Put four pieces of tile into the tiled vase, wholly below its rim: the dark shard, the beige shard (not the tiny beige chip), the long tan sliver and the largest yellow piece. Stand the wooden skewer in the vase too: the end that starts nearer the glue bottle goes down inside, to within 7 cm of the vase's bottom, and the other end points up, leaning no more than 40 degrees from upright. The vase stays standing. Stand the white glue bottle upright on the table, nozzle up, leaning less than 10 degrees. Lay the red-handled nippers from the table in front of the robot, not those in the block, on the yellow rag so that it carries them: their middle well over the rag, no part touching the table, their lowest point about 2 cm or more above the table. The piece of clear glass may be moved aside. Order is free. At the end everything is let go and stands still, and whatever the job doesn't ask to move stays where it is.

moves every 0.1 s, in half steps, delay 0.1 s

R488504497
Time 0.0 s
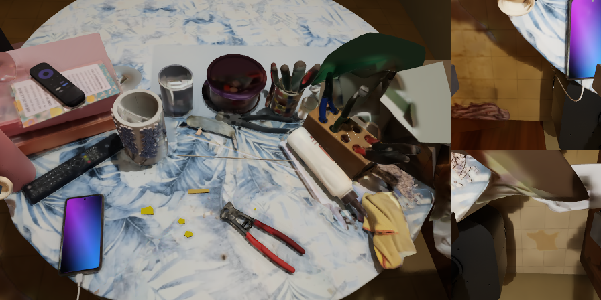C558 R651611312497600500600503505090e664597255 L415610292499600500600501509090e415597237

R480506495502498498500
R459514489506494498500
R439520485506492498500
R419526480508490497500
R407528479510490497500e467520463
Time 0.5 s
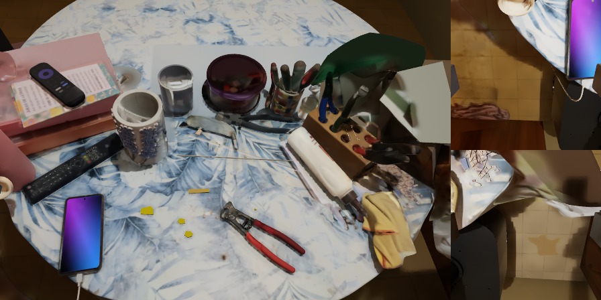C558 R639615310497600504599502511090e658599251 L415610292499600500600501509090e415597237

R403530477508488497495e469516464
R403532477508488497495
R403532477510488497500
R403530477510488497500
R403530477510488497495
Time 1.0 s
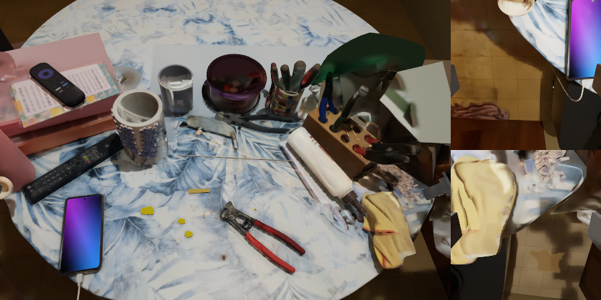C558 R612623305499599514597497523086e646604241 L415610292499600500600501509090e415597237

R403530479510488497495
R403530479508488497500
R401530477508488497500
R405530487510486497500
R408530497512486497500e474498494
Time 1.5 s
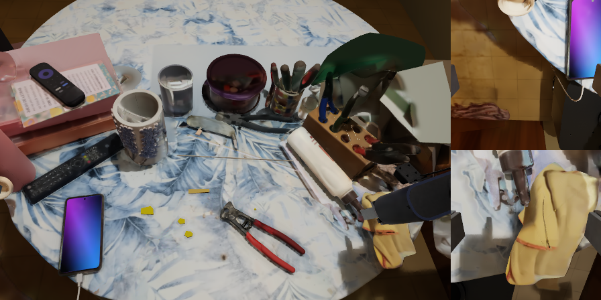C558 R584631299500597523594492534082e635605234 L415610292499600500600501509090e415597237

R426522519512486497493
R445516538512484497493
R463510563512484497495
R478506583512484497500
R494502586512488497500
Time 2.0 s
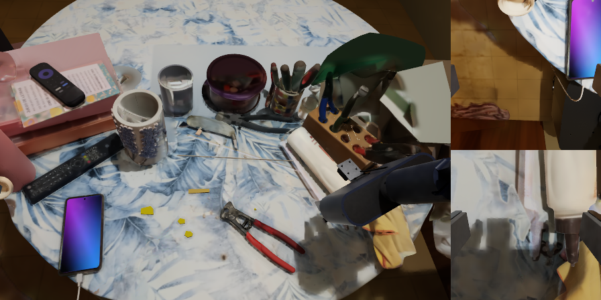C558 R566635309499594534587485547074e630603238 L415610292499600500600501509090e415597237

R506500581510490497500
R508500557506492498500
R507500535504496498500
R507502515
R506502504
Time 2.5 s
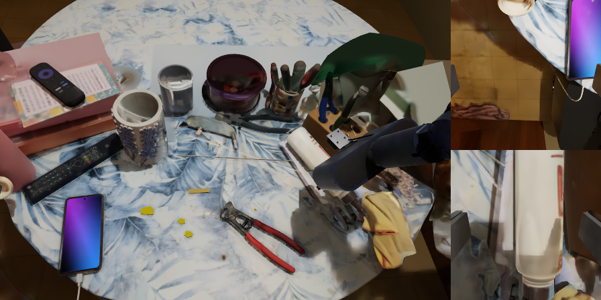C558 R566635325497591540583480552074e631601246 L415610292499600500600501509090e415597237

R506502500
R506502500
R506502500
R506502500
hold
hold
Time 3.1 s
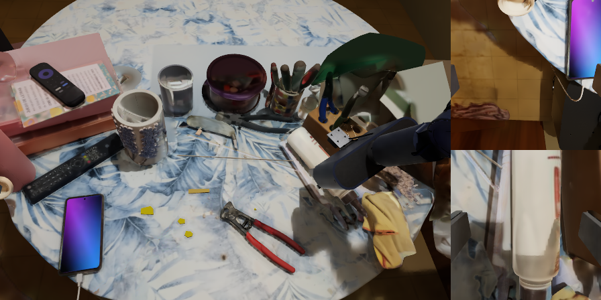C558 R566635325498591541583479552074e631600247 L415610292499600500600501509090e415597237

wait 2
R504510502496502496494
R507520509493504491494
R509534515491504487491
R513546517487504483493
R511544515491504489500
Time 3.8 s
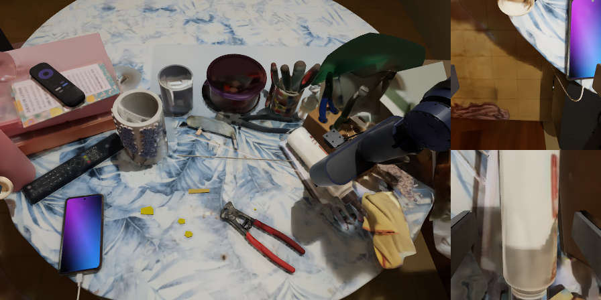C558 R569642327506594535582476551063e630599250 L415610292499600500600501509090e415597237

R507538513
R508532507
R506526502
R502514502500500498492
R502504500500500498492
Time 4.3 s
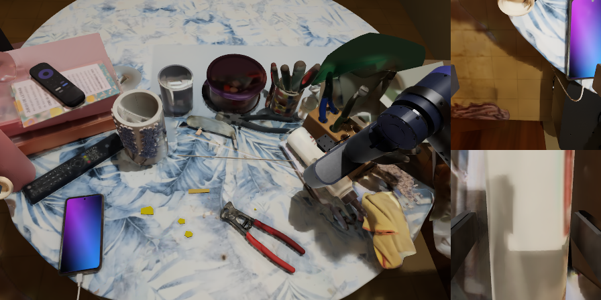C558 R571650330510594532582474551057e628598251 L415610292499600500600501509090e415597237

R500500500500500500484
R500500500500500500484
R500500500500500500484
R500500500500500500492
R500500500500500500492
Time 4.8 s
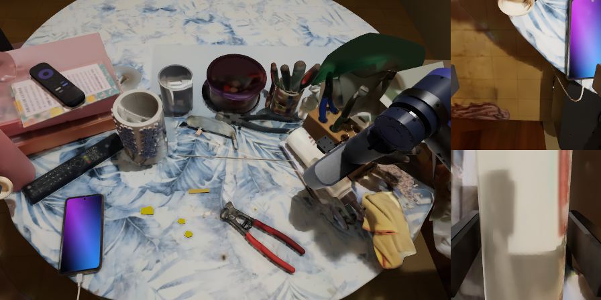C558 R571651330510594532582474551052e628598251 L415610292499600500600501509090e415597237

R500500500500500500492
hold
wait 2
R496488500
R492476499
R488456499498494494490
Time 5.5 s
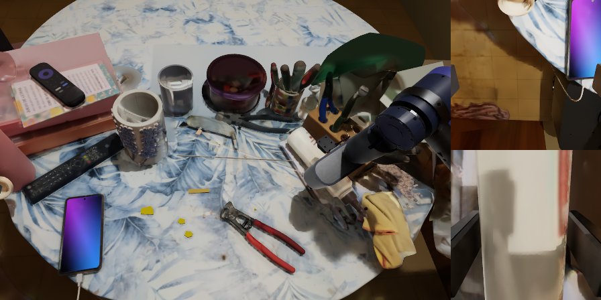C558 R571649329510594532582474551052e627597252 L415610292499600500600501509090e415597237

R486442499499488486490
R486444503500476472490
R490452503497468460490
R494458504497464454490
R496460504498460450490
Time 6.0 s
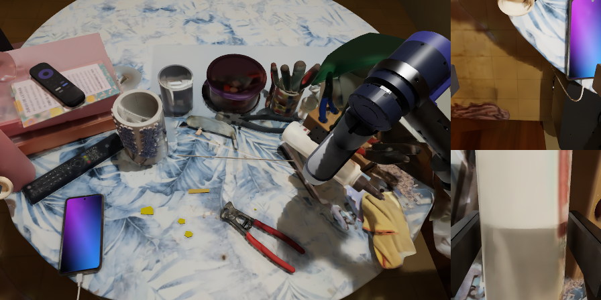C558 R568637329527590533561457567052e619590260 L415610292499600500600501509090e415597237

R496462504498458450490
R496464504498458450490
R496466504498460448490
R496466504498458448490
R496464504498458448490
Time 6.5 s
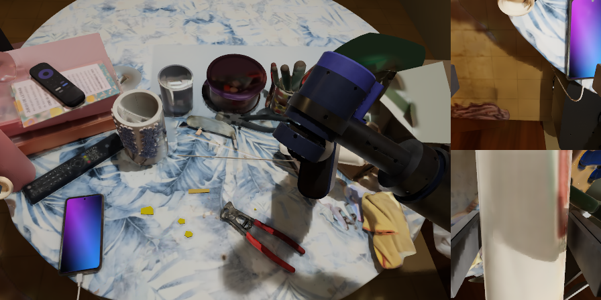C558 R567628330551572547503444583052e610582267 L415610292499600500600501509090e415597237

R496466504498460448490
R496470506498458450490
R498476506496458450490
R499486508498460450490e510522479
R501494510498460450490e520534471
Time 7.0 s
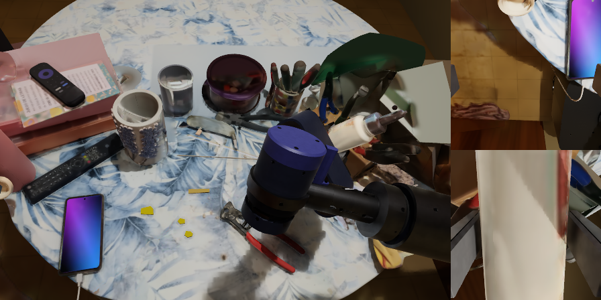C558 R567620331557546568445461573052e608580268 L415610292499600500600501509090e415597237

R504510506498460452490
R501514510497460454490
R503518510497468460490
R503520508499474466490e536534473
R504522506500484480490e525536462
